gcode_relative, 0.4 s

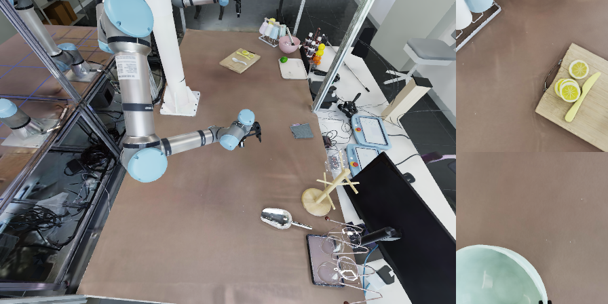R 440 -406 86, -7 28 -96, 23 -93 -29, 3. L 391 817 301, 16 -1 -99, -8 -100 0, 87. Camera 417 -1126 1005, -3 57 -82, 100 7 1

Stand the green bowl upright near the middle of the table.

T1 G91 G1 X-0.2 Y-0.3 Z2.9 A0.0 B0.0 C0.0 S0.0
